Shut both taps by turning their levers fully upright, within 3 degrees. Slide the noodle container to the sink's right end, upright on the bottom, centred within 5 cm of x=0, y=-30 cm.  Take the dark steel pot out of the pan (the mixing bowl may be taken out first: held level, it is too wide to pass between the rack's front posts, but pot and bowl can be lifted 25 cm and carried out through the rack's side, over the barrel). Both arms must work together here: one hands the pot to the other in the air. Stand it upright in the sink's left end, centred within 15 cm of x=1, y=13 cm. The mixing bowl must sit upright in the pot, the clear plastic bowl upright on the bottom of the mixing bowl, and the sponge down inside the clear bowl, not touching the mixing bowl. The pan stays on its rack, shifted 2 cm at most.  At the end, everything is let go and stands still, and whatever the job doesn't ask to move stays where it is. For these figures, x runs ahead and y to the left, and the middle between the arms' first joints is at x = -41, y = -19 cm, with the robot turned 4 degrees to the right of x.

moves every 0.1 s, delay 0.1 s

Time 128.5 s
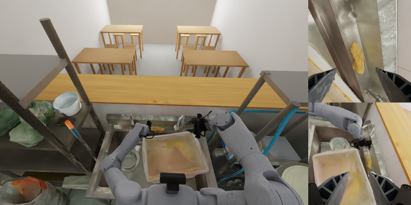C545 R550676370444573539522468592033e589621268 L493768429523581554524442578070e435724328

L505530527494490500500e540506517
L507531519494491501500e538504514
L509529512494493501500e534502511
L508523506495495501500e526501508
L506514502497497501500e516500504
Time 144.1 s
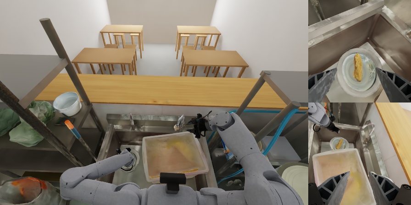C545 R550676370444573539522468592033e589621268 L436774367466584543564487576070e402684294

hold
hold
hold
hold
hold
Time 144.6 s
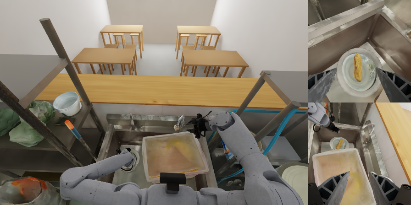C545 R550676370444573539522468592033e589621268 L436774367466584543564487576070e402684294

hold
hold
hold
hold
hold
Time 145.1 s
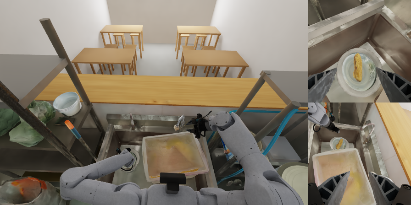C545 R550676370444573539522468592033e589621268 L436774367466584543564487576070e402684294

done
